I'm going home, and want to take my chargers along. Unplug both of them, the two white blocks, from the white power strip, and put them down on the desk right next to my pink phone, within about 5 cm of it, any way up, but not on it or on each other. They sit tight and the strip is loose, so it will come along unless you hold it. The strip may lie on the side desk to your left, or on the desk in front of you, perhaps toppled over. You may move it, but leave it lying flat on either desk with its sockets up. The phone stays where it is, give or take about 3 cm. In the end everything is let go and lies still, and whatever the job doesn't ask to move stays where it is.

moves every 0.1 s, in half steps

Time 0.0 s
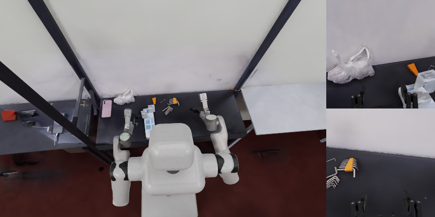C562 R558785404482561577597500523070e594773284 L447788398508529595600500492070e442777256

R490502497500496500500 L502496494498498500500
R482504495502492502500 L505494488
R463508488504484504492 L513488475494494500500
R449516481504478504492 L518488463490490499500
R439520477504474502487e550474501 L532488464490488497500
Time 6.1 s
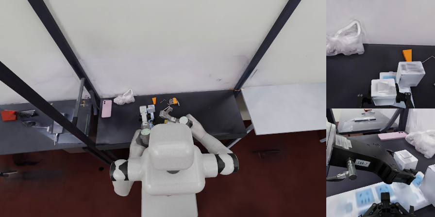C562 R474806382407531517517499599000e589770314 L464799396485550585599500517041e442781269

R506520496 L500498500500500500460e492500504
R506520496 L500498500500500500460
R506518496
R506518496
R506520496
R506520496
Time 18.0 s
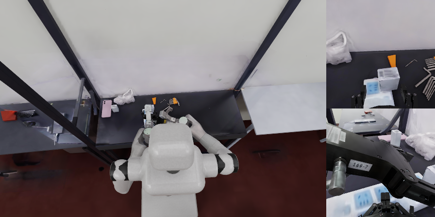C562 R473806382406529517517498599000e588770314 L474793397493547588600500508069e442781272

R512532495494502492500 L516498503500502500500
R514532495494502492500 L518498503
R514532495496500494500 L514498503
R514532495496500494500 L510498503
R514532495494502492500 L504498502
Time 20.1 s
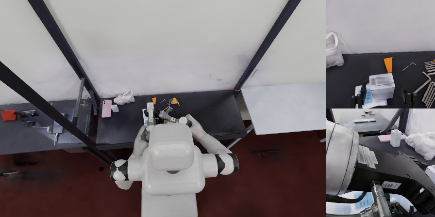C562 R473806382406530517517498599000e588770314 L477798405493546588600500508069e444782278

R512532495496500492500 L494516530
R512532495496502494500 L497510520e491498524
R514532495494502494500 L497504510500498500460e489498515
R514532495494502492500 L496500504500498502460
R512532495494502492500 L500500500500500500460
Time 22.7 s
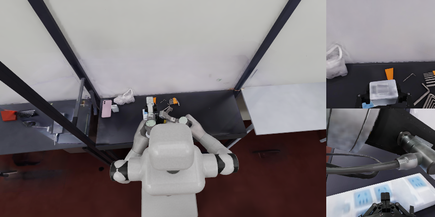C562 R473806382406530516516498599000e588770314 L477787408492546588600500509048e444782286

R512528499496502492500 L490502499
R512522499494502492500 L478502497
R510508497496502492500 L452508494
R508496498496502494500 L434512491
R512488497498502496514 L422514490
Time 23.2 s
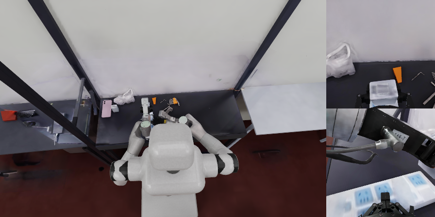C562 R474806381407533516517499599001e589770314 L467789407493546589600499509048e437781282

R516478499500502500509 L423514488
R516476499500502500506 L426514488498496500490
R524480497498500500515 L426514488
R530478496498500500515 L426512490
R534482498500502498510 L424512490
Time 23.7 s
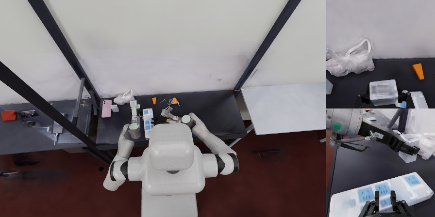C562 R479800380407533516517499599022e594768312 L450792405492546588600499510048e426777275

R534482496500502500517 L424514488500496502490
R536482494498500500516 L423514488
R536484496498500500510 L424516488
R536482496500502500518 L423516488
R536484494500502498516 L423516486
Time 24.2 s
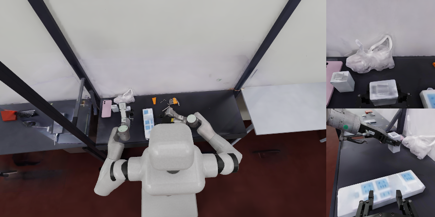C562 R487794379407533517517499598048e601766309 L432794402491546588599499510048e417772268

R536484494498500498510 L423516486
R532484496498500500517 L423518488500496502490e483484475
R530486498500502500516 L423518488e487486477
R526488495500500500510 L431518486
R520492497 L440522489
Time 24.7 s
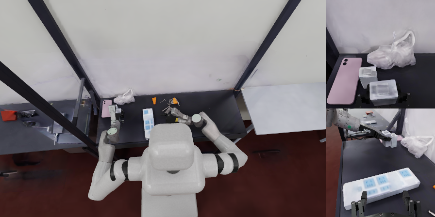C562 R493790378407533516517499599069e606763307 L415798400490545589599499512048e412767263

R514496499 L452526492
R510498499 L460526492498496500490
R508498498 L472518495
R504498500 L484518497
L488520497
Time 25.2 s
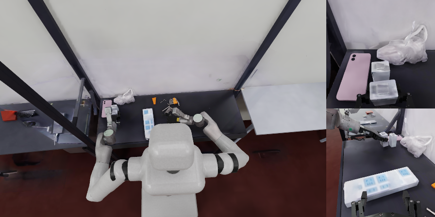C562 R495790378407533516517499599069e608763307 L408803399488545588599499513048e411766262

L490520497
L494520498
L494516498
L496516498
L498516500
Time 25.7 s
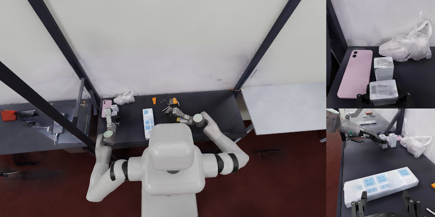C562 R495789378407533516517499599069e608763307 L407806398488546588599500513048e411766262

L500514500
L500508500
L500508498
L500508498
L500508498
L500508498
L500506498
L500506498
L500506496
L500506496498500500520
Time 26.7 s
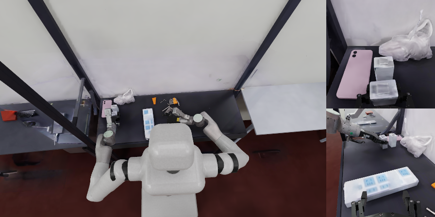C562 R495790378407533516517499599069e608763307 L407807399488545588599500513048e411766262

L500506498498500500520
L500504498500500500517
L500494502502500500505
L500496500
L500496502
L500496502
L500490494
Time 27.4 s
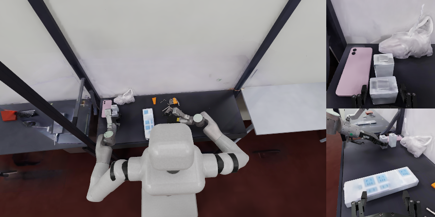C562 R495790378407533516517499599069e608763307 L407808398488546588599500513066e412766261

L501484488
L504470470
L504458458
L504444454508500502500
L504436454512500503500
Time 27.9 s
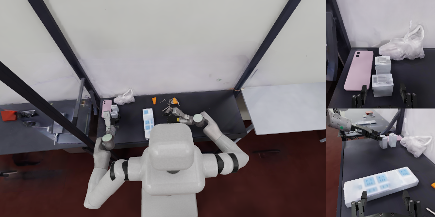C562 R495790378407533516517499599069e608763307 L408799391488544589599499513066e411762253

L504444464516500503500
L501452476522500503500
L501474486516500503500
L500488492510500501500
L500492496
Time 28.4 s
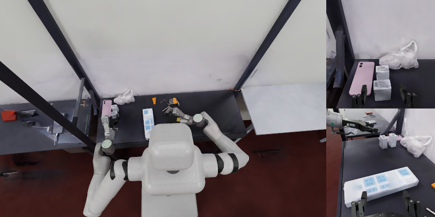C562 R495790378407533516517499599069e608763307 L409788386488530595599499513066e414759245

hold
hold
hold
hold
hold
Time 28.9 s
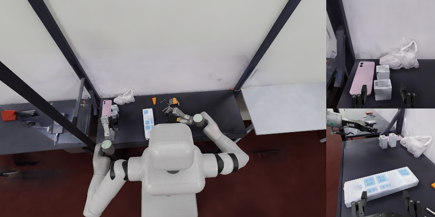C562 R495790378407533516517499599069e608763307 L409788385488529595599499513066e414758244

hold
hold
hold
hold
hold
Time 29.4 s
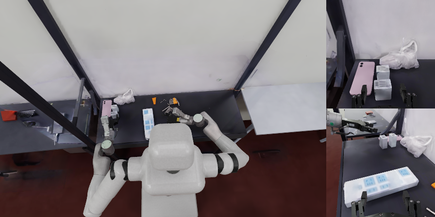C562 R495790378407533516517499599069e608763307 L409788385488529595599499513066e414758244

hold
hold
hold
hold
hold
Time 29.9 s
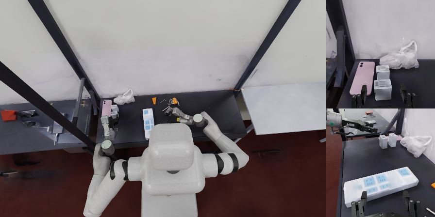C562 R495790378407533516517499599069e608763307 L409788385488529595599499513066e414758244

done
